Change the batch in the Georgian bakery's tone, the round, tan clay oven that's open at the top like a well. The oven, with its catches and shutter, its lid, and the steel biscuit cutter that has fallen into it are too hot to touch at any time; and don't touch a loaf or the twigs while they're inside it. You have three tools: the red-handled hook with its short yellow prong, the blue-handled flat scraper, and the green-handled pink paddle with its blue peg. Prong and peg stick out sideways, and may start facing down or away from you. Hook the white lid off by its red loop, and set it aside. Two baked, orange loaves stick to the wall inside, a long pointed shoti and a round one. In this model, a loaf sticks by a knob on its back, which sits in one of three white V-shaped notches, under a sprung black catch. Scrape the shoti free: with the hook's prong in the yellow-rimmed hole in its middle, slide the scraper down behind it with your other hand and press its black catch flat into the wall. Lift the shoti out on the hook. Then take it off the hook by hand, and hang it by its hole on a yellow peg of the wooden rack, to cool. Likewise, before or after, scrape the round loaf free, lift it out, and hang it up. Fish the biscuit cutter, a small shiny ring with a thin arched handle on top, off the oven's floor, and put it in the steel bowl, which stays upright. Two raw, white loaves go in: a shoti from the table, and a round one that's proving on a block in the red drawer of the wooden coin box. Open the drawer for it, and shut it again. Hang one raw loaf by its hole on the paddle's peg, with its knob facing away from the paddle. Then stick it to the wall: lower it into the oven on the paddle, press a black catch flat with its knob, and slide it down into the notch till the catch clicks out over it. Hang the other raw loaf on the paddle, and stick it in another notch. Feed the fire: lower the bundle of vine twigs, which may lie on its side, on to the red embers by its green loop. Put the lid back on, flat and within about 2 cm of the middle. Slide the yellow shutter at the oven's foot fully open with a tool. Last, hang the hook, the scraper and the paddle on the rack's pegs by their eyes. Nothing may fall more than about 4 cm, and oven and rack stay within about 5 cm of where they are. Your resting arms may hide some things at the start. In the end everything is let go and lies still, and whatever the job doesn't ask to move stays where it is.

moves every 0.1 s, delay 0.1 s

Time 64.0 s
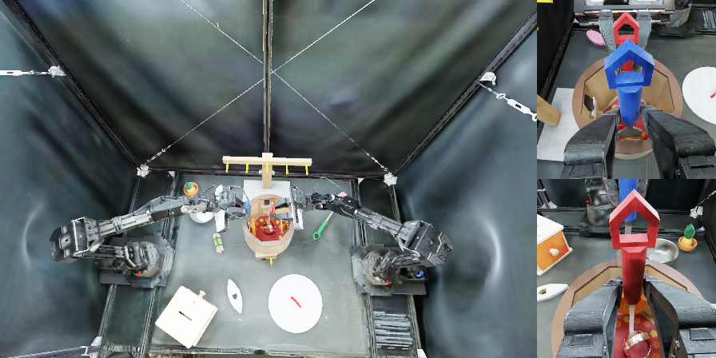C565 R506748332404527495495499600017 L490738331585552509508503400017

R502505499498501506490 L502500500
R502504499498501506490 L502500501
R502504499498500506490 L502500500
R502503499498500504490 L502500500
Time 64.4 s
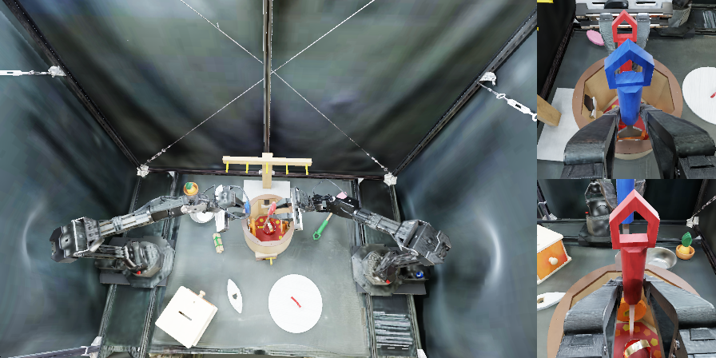C565 R506748332402520496496500600017 L490738331585552509508503400017

R502503498 L502499500
R501501498 L502500501
R500500498501499500490 L502500500
L502499500
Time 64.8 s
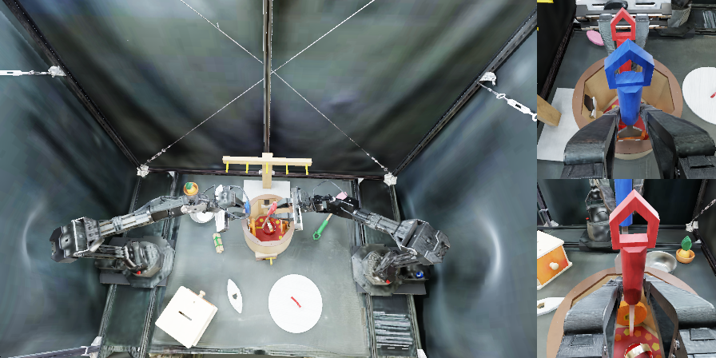C565 R506747333402518496496501600017 L490738331585552509508503400017

L502500500
L502499501
L502500501
L502499500
L502500500
L502500500
L502500501
L502499500
L502500500
L502500500
L502500501
L502500500
R497498498 L502499500
R495497498500500501490 L502500500
R493497498 L502499500
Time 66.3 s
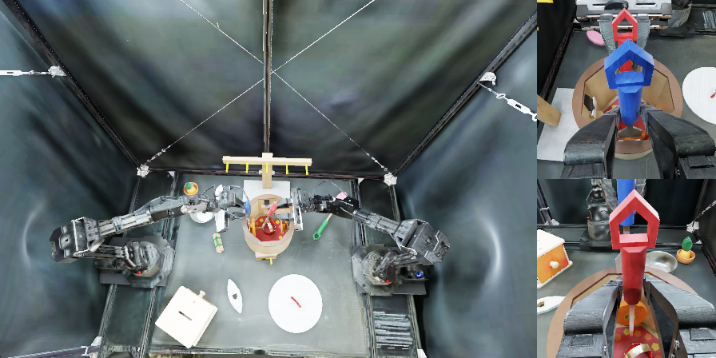C565 R506747332402518496496500600017 L490738331585552509508503400017

R493498500 L502500500
R493499500 L502499500
R493499500 L502500500
R492499500 L502499501
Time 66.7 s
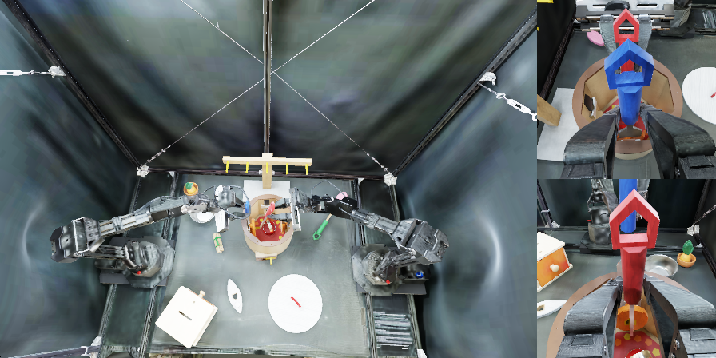C565 R504746332402517496495499600017 L490738331585552509508503400017

R492498500 L502500500
R492500500 L502499500
R492499499 L502500501
R492500500 L502500501
